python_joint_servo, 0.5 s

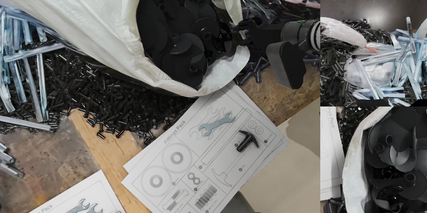R joints -4 89 -88 -90 -115 -52 76, 396 -363 143, 62 20 -76, 78 0 63, 34. L joints -22 -117 51 74 134 59 -128, 529 317 183, 80 -23 -56, -28 -96 0, 62. Camera 176 28 931, 23 -16 -96, -57 -82 0
right.servo_j([-0.063, 1.550, -1.535, -1.576, -2.014, -0.913, 1.319])
right.gripper.move(0.034)
left.servo_j([-0.380, -2.038, 0.886, 1.287, 2.341, 1.025, -2.237])
left.gripper.move(0.062)

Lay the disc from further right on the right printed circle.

right.servo_j([0.003, 1.605, -1.569, -1.483, -2.060, -0.868, 1.306])
